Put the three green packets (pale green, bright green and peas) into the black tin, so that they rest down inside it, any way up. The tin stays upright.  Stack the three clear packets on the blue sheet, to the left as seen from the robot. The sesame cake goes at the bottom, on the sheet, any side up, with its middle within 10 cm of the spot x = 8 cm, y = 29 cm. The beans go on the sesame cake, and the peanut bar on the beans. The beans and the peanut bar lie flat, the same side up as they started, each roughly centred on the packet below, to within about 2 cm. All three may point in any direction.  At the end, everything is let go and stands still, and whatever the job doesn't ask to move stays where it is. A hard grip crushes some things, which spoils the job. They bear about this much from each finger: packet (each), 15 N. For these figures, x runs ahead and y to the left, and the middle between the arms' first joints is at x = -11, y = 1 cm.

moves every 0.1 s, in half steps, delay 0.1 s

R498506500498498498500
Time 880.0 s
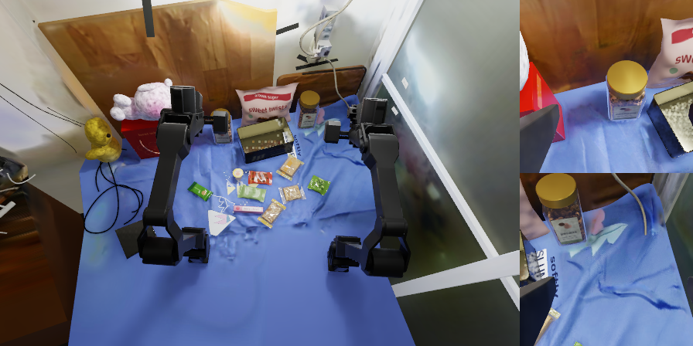C562 R571677382503569572600502494086 L456669394504563578600503493087

R494524501491492493500
R486548503479482486500
R478570502470470481500
R472586495462462476500
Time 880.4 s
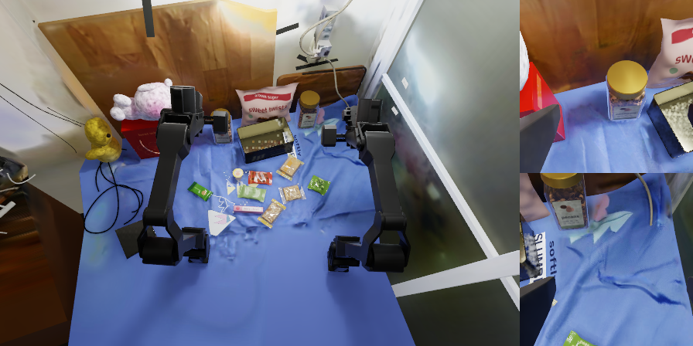C562 R569683382501576566600496503086 L456669394504563578600503493086

R469596489458454474500
R466602481456448474500
R466604473454444476500
R467600465452442477500
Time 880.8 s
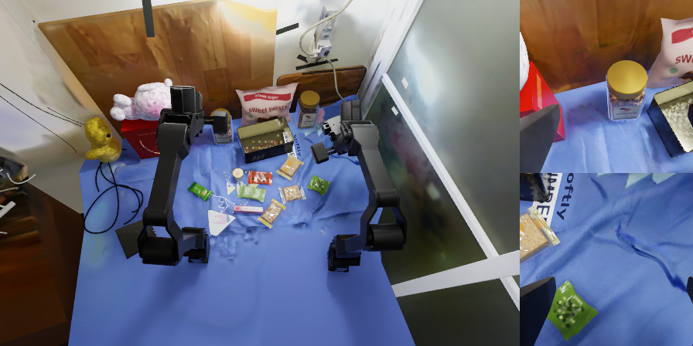C562 R563703378497592540591486538086 L456669394504563578600503493086

R470592459454442482500
R472582457457444486500
R478568458463450490500
R483554462469458493500
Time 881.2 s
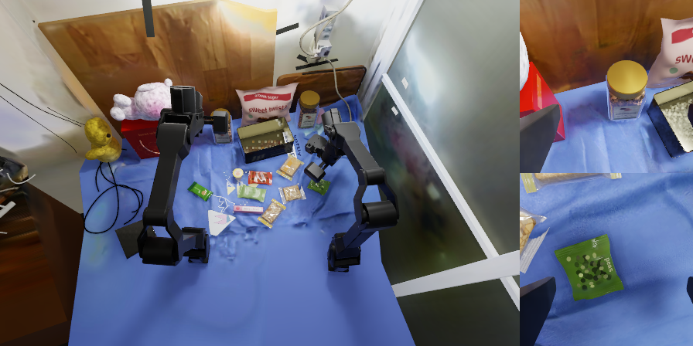C562 R557720369498600508567495574086 L456669394504563578600503493086

R487538469474468496500
R492522481484480498500
R499508494494492499500
hold
